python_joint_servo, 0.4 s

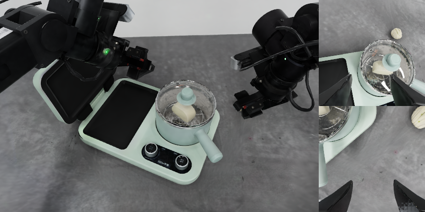R joints 18 87 84 -76 -3 -6, 288 -211 191, 12 6 -99, 42 -91 0, 50. L joints -29 92 91 -45 19 0, 358 42 275, 42 -59 -69, -65 -72 22, 46. Camera -40 17 629, 62 -2 -78, -3 -100 0
right.servo_j([0.314, 1.512, 1.468, -1.325, -0.055, -0.107])
right.gripper.move(0.050)
left.servo_j([-0.513, 1.598, 1.594, -0.780, 0.332, 0.002])
left.gripper.move(0.046)

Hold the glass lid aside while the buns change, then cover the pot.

right.gripper.move(0.051)
left.servo_j([-0.673, 1.654, 1.587, -0.727, 0.154, -0.005])
